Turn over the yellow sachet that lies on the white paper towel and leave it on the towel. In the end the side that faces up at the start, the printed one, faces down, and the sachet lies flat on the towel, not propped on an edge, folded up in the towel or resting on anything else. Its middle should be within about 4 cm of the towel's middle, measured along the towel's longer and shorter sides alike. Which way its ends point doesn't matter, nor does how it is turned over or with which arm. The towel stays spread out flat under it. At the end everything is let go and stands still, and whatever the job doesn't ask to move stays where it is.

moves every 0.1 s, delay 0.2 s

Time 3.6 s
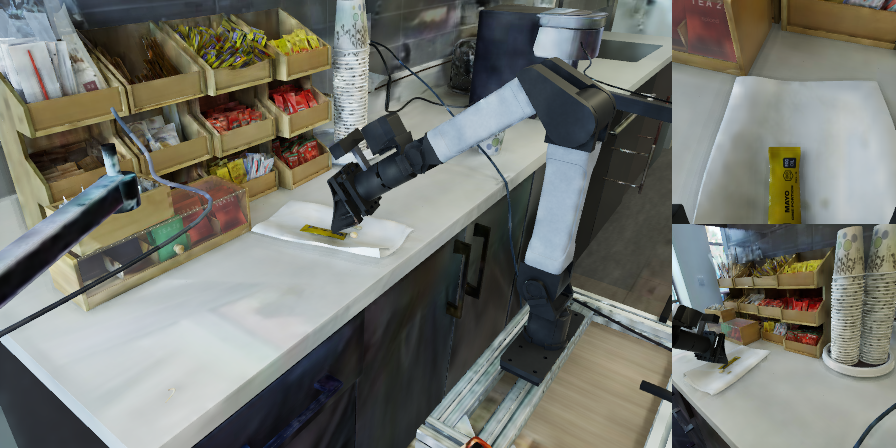C528 R504628483427560533541501591042

hold
hold
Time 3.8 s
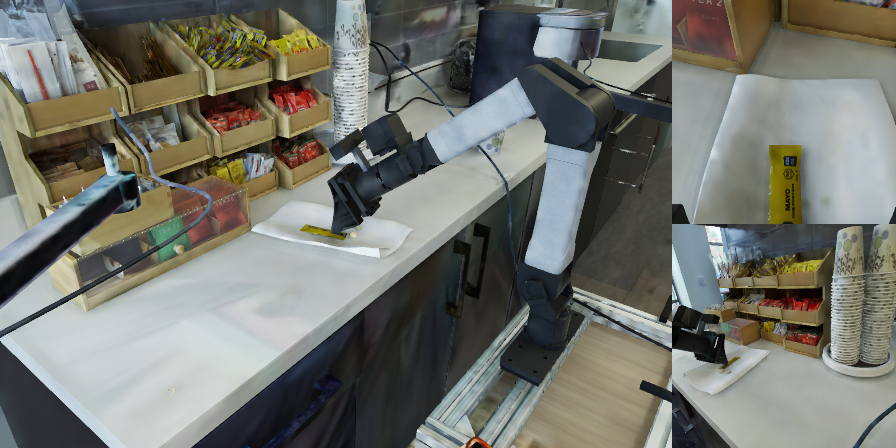C528 R504628483427560533541501591042

R501502500
R501505500
R501505500
R501507500
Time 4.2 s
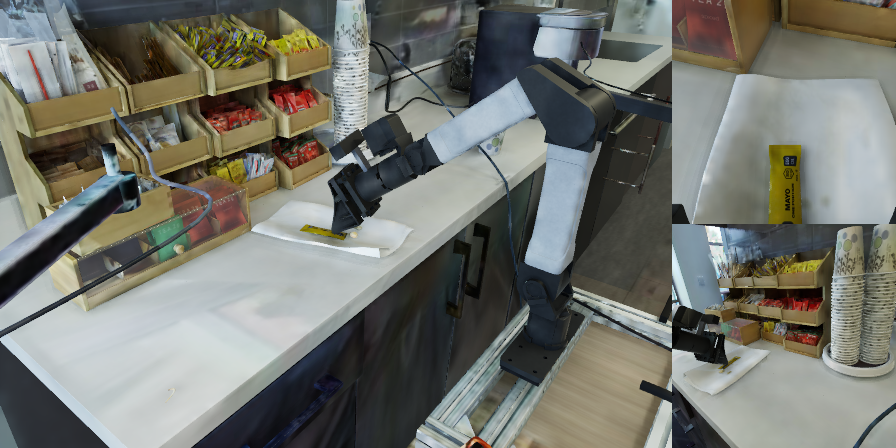C528 R504628483427559533542501591042

R500507500
R501506499
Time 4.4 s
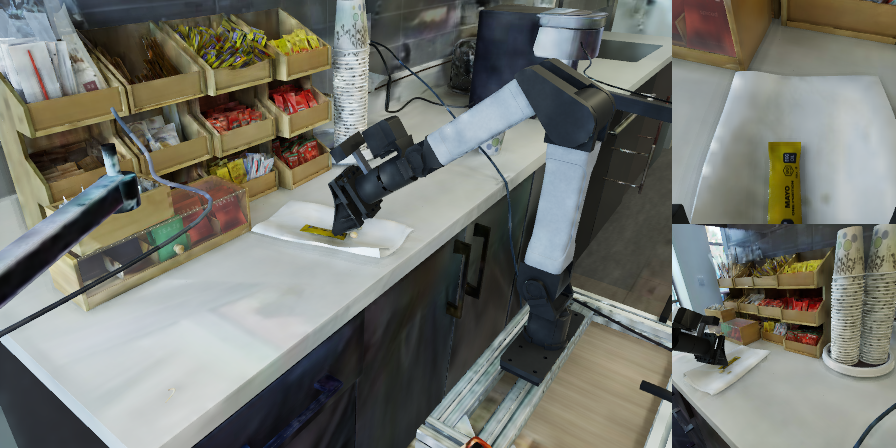C528 R504629483427559533542501591042

R501507499
R501507500
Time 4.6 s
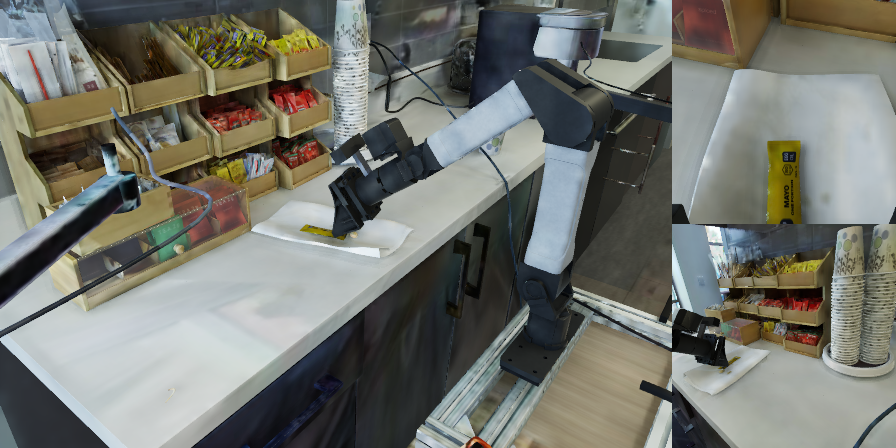C528 R504631483427559533542501591042

R500506500
R502506499
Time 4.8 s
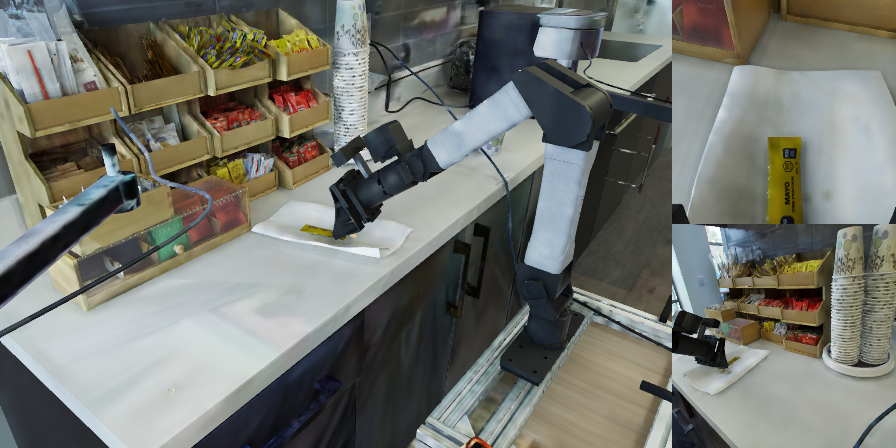C528 R504631483427559533542501591042

R502505498
R504507497
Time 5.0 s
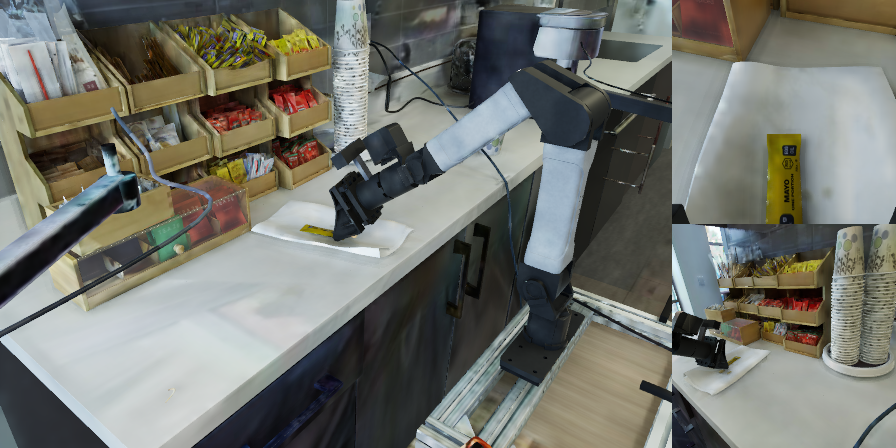C528 R504632483427559533542501591042

R500500500500500500500
hold
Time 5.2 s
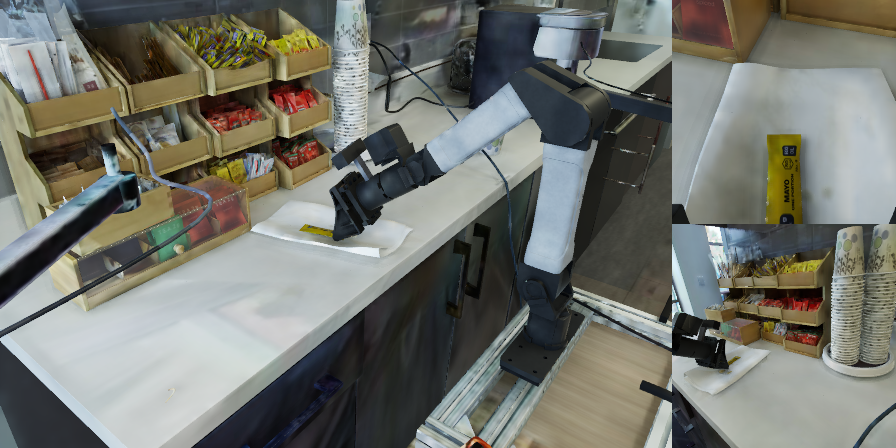C528 R504632483426558533542501591042

hold
hold
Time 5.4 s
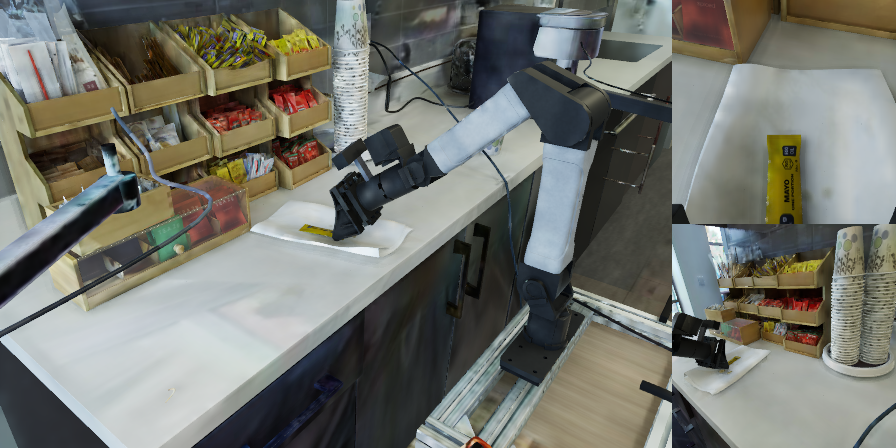C528 R504632483426558534541501591042

R500500500
R500499501
R500499501500500500495
R499499501500500500495
R500499501500500500495
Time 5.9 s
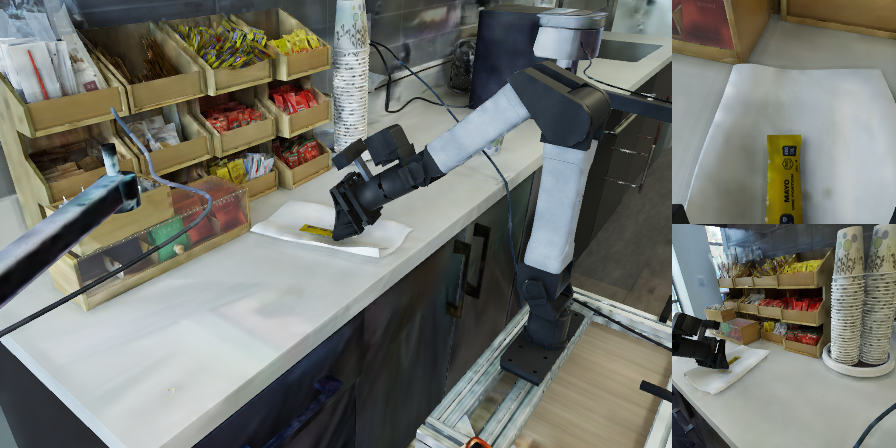C528 R504632483426558533541501591041

R499499501500500500495
R499499501500500500495
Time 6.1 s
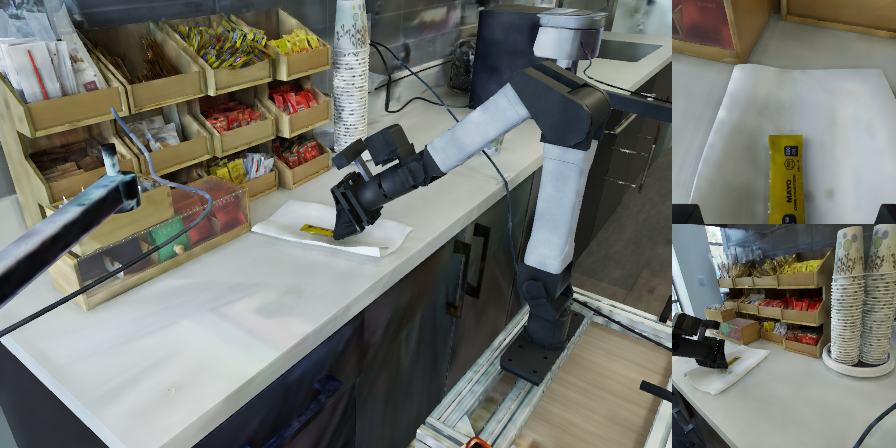C528 R504632483426558533541501591035

R499499501501500500495
R499499501501500500495
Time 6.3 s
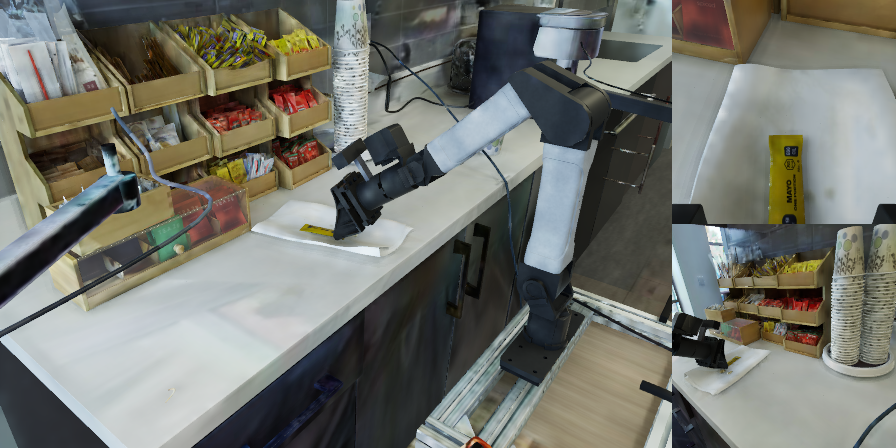C528 R504632483426558533541501591031

R499499501501500500495
R499499501500500500495
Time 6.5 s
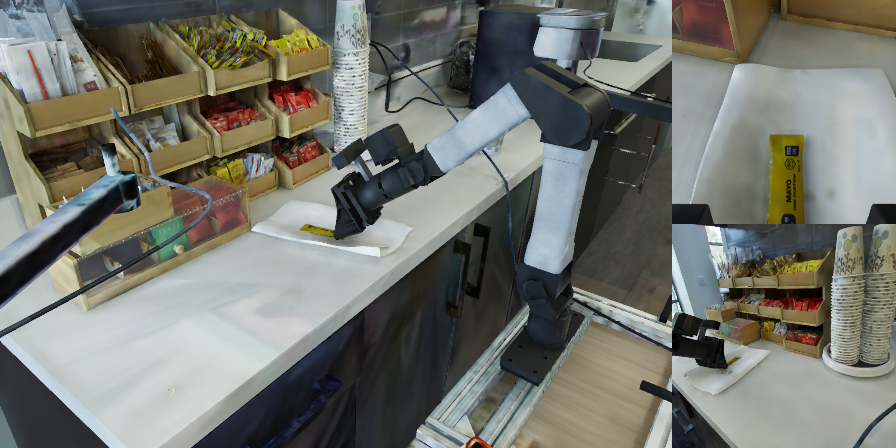C528 R504632483426558533541501591029

R499499501500500500509
hold
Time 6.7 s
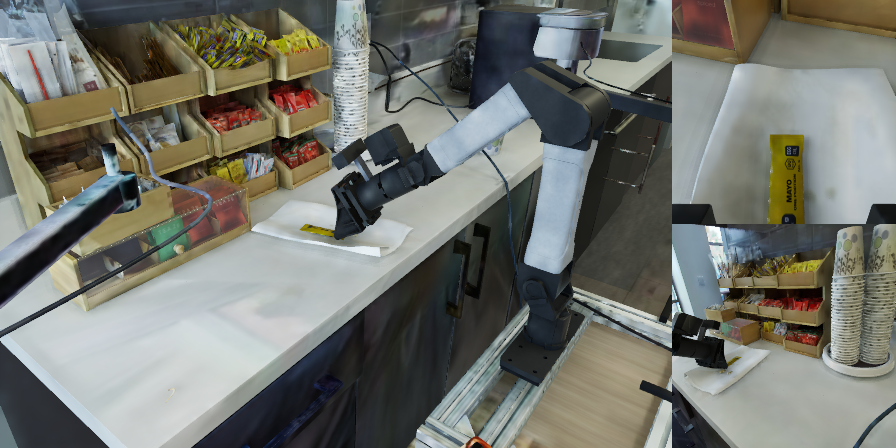C528 R504632483426558533541501591028

hold
hold
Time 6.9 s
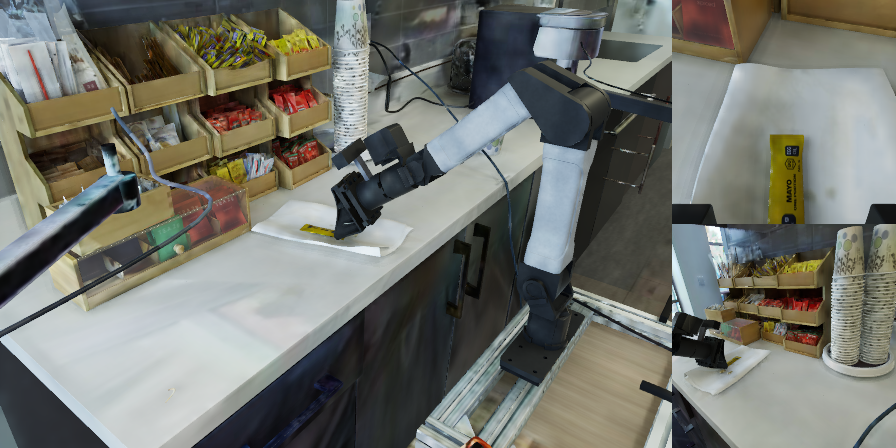C528 R504632483426559533541501591028

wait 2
R495491504
R491483508
R490471509493503502500
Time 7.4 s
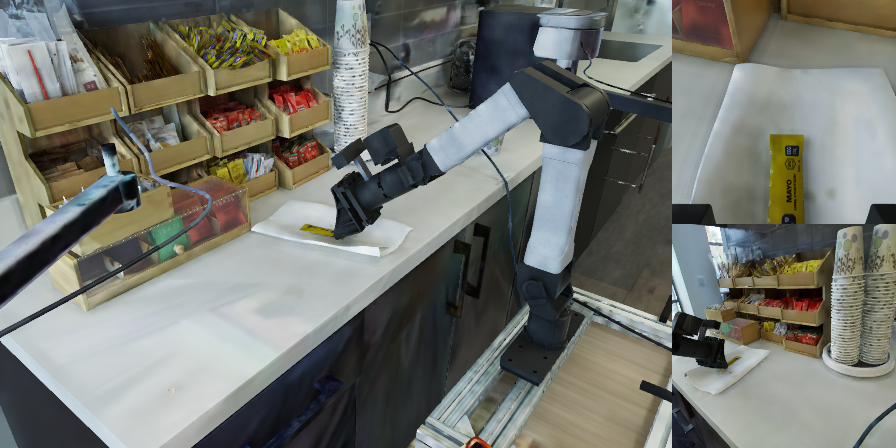C528 R504632483426559533541501591028

R491460508487505503500
R490454508479509505500
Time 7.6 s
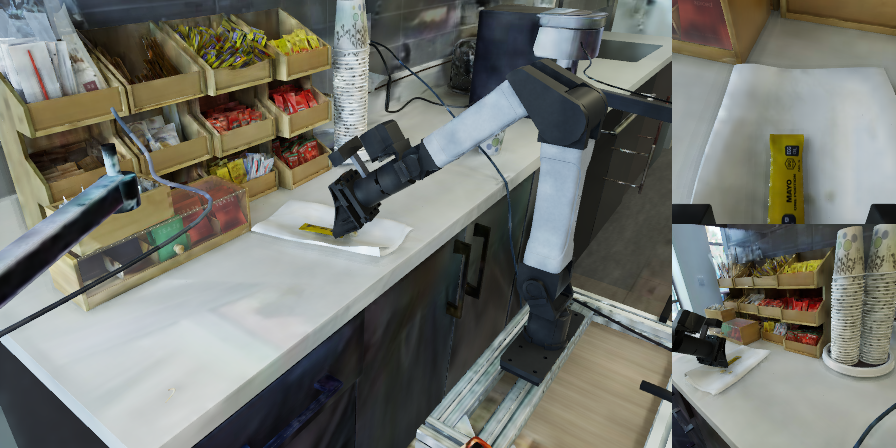C528 R503630483429563531542503591028

R488454506473511507500
R488459503466515507500
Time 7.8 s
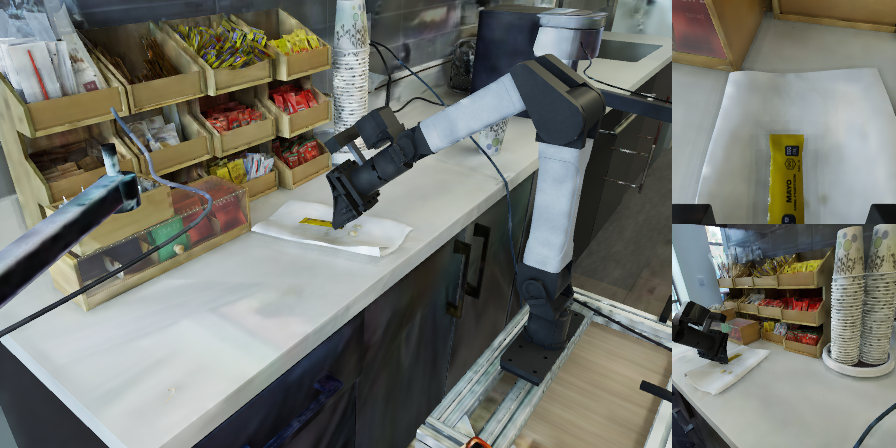C528 R503624485431567528546511588028

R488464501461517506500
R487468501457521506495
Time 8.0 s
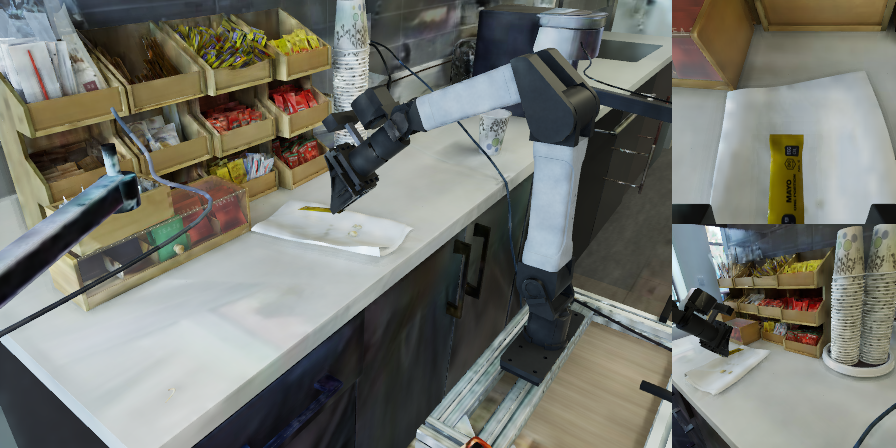C528 R503619486433570523551522583027

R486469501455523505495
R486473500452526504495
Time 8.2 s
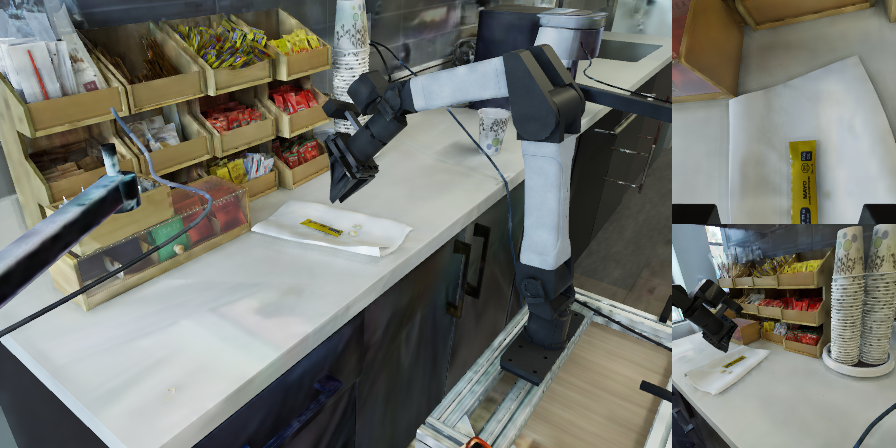C528 R502615487435575514559538571025

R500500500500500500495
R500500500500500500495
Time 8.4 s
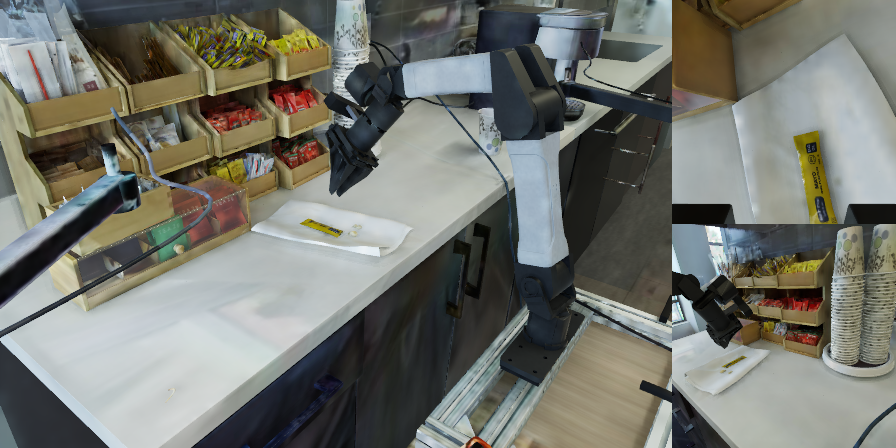C528 R502611487438578504568552551020

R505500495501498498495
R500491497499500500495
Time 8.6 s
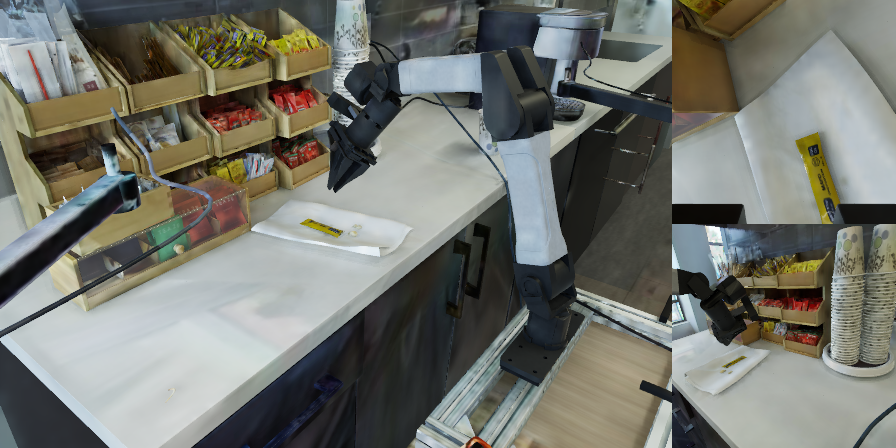C528 R501611489437578502570555544014

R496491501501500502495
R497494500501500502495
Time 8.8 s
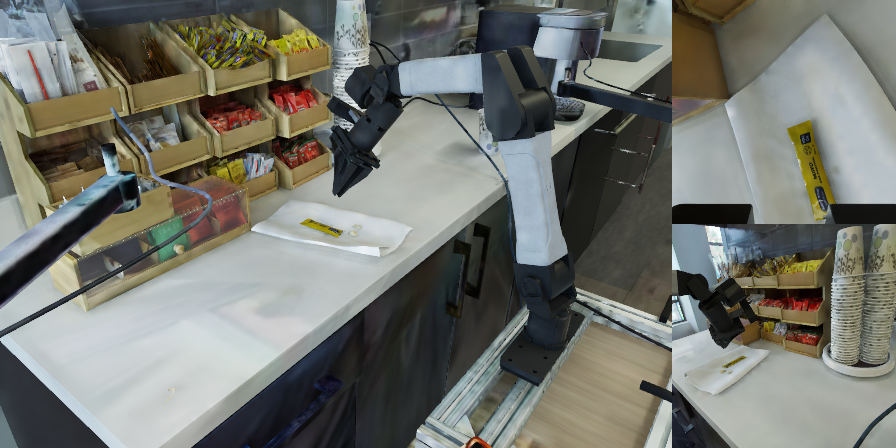C528 R503612487440580500571554545008

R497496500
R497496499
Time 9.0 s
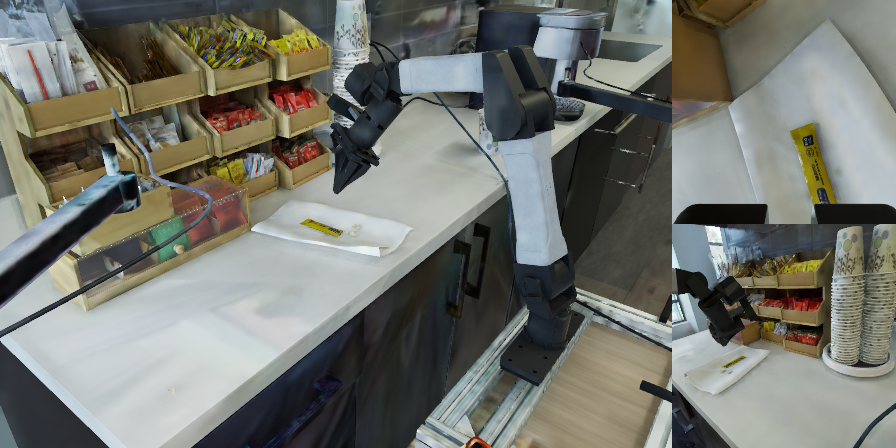C528 R502611488439579500571554545000

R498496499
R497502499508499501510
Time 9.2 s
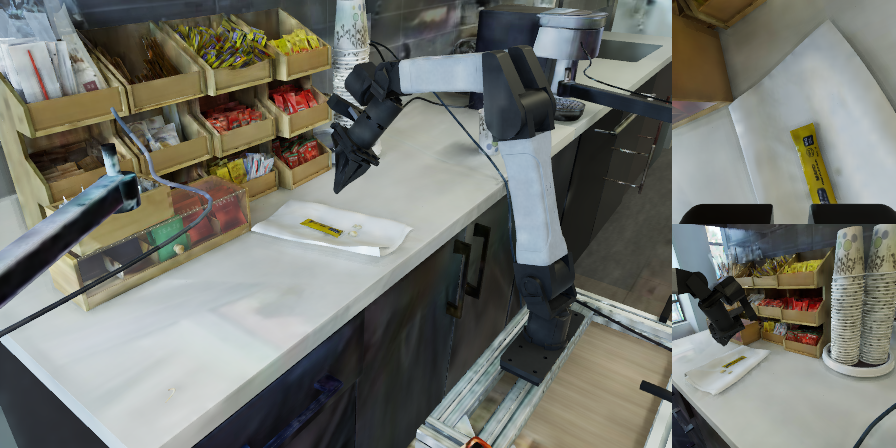C528 R502611488439579500571554545000

R497507498516498501510
R501513492520497498517
R505513489523496496506
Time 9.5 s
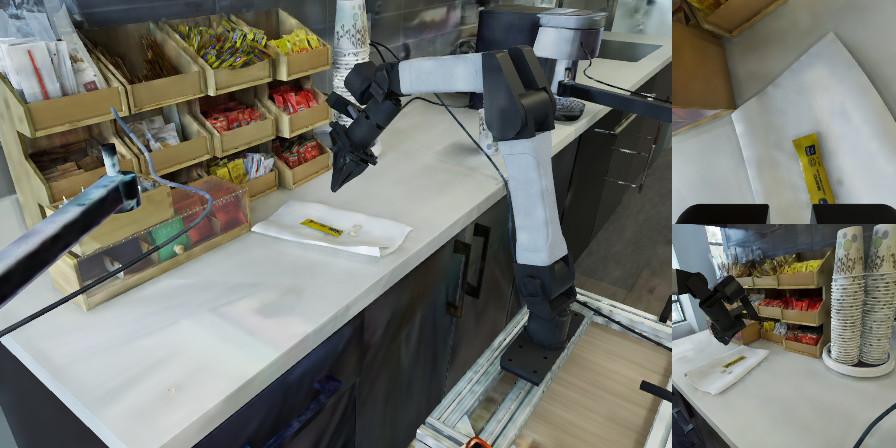C528 R501612489437578504569554548007

R506511493525496497513
R509512495526497496507
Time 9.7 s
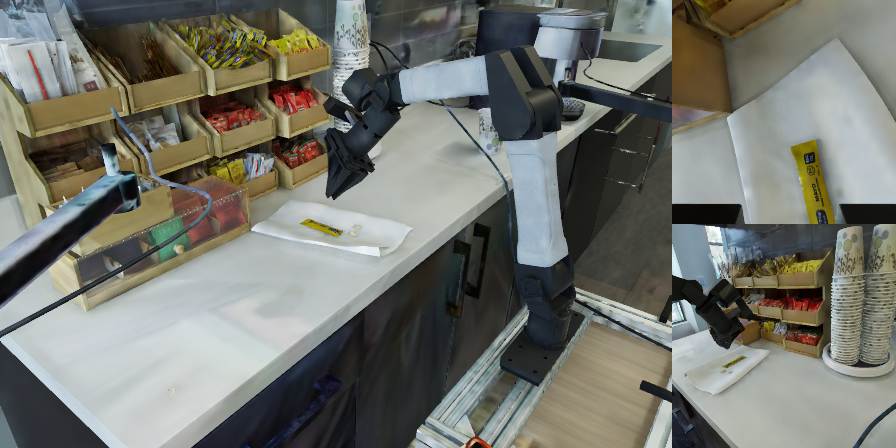C528 R499615488436577511568549554017

R510515496526498495513
R510516496526498495508
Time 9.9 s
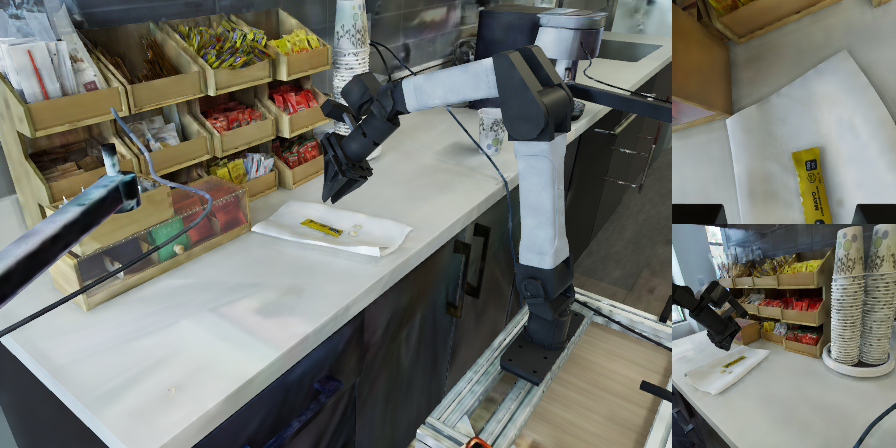C528 R499617487435574519566542562025

R511511497519499495505
R512510498517499495504
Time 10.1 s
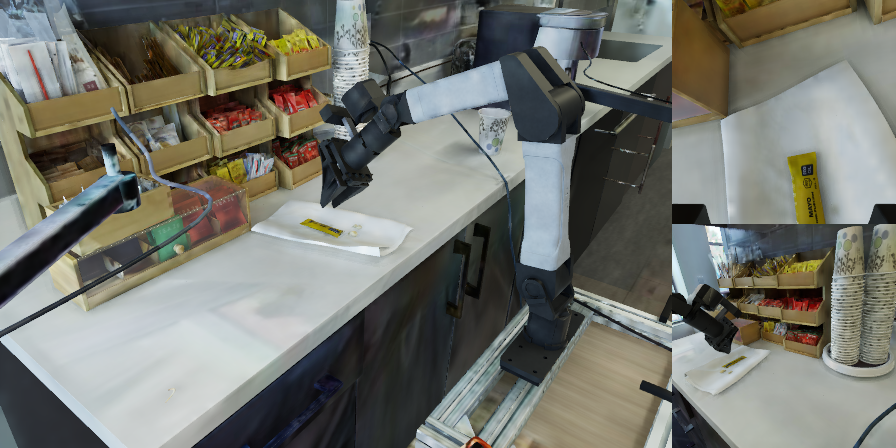C528 R498619487435571528565533568034

R509507501518499496505
R509508499518498496500
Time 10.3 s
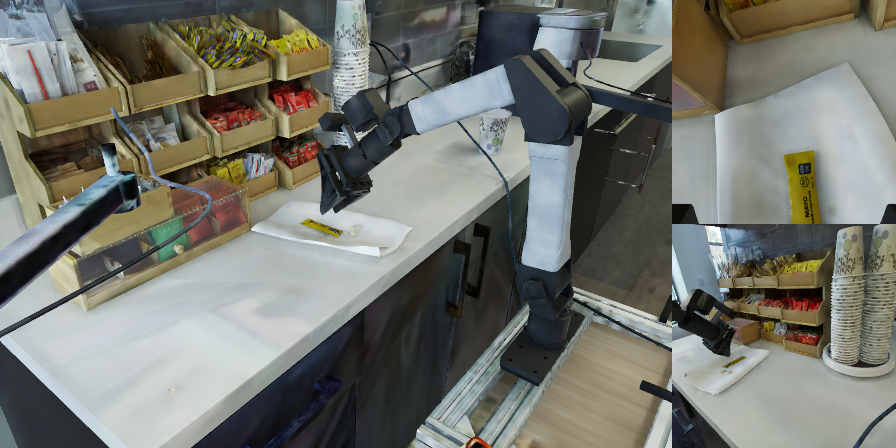C528 R499622486435569533564526572038

R509506497512498496500
R510505498512499496500
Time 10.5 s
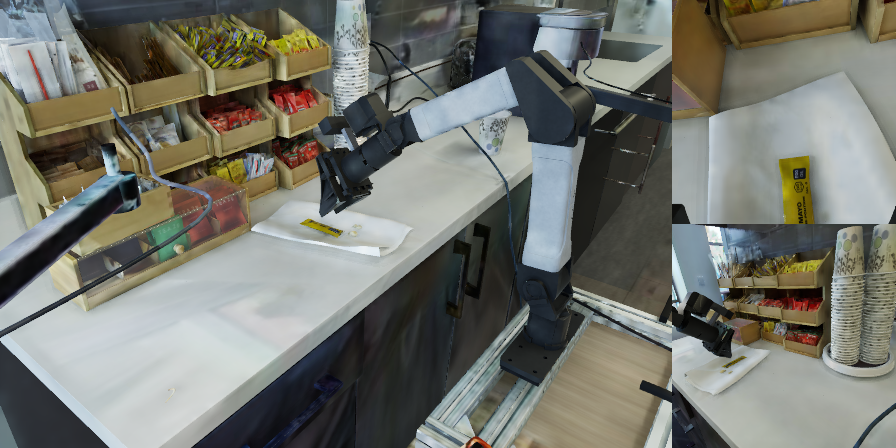C528 R498623486435565539563518575041

R508504499514499498500
R507505497515498498500
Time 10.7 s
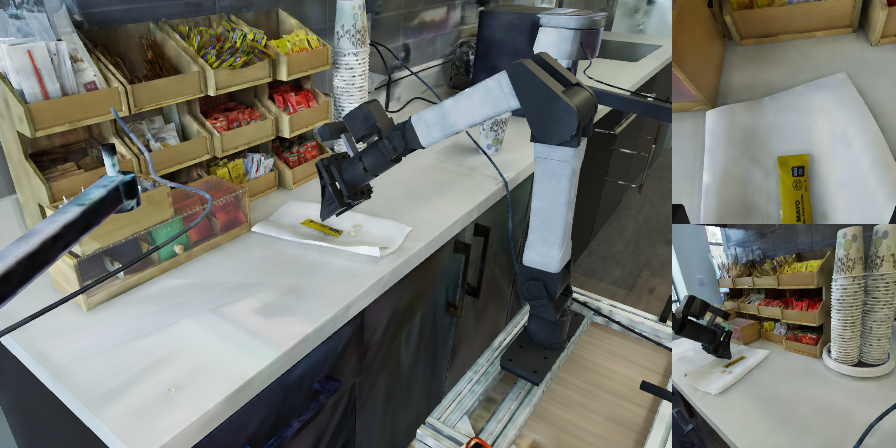C528 R499625487436564542563514576041

R508507496513498497500
R509505497509499496500
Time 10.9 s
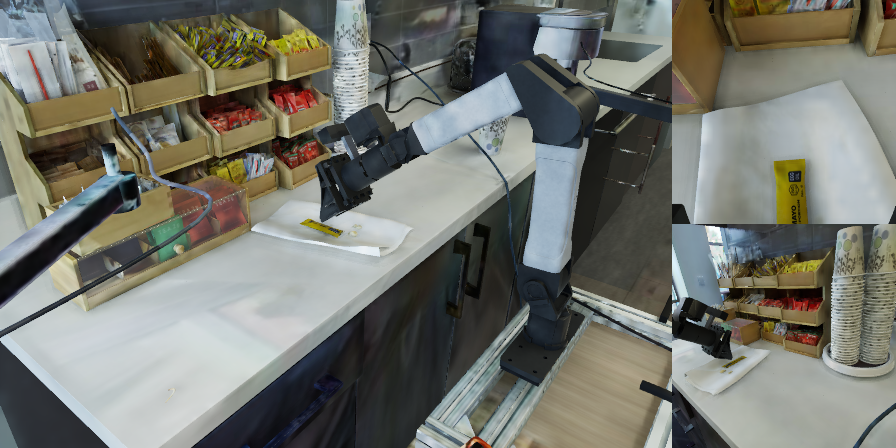C528 R499625487434561545562510577041

R509501497506500497500
R507498497505500498500
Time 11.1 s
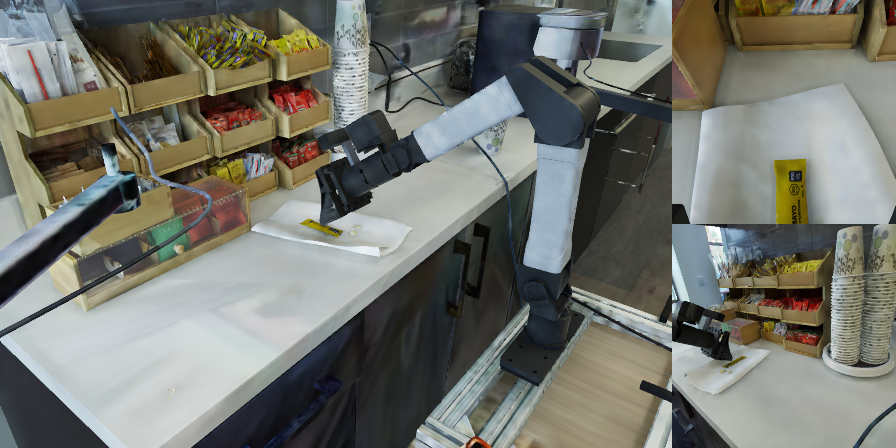C528 R499627486435559547562505579041

R506497497504500499500
R506498496503500499500
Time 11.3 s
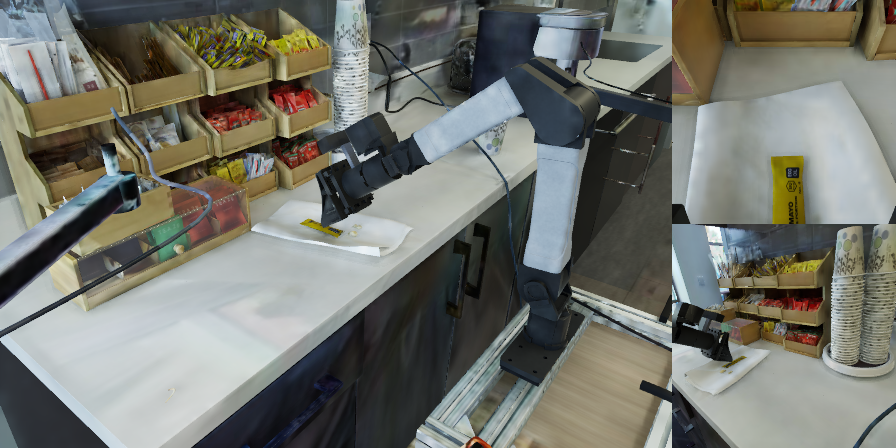C528 R499627487435559548562504579041

R506497496503500499500
R504498497
